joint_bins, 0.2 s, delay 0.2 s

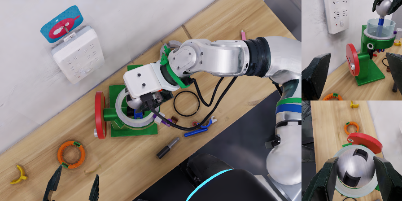R joints -80 -58 46 -14 61 57 34, 282 -16 272, 13 71 -70, 98 -19 -1, 41. L joints 22 64 3 -14 -56 -22 -40, 227 167 243, 62 -78 -6, -79 -62 0, 70. Camera 127 59 1050, 17 -12 -98, -60 -80 0

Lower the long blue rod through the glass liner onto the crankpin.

129 129 130 141 124 120 141 96 128 128 128 128 128 128 128 225
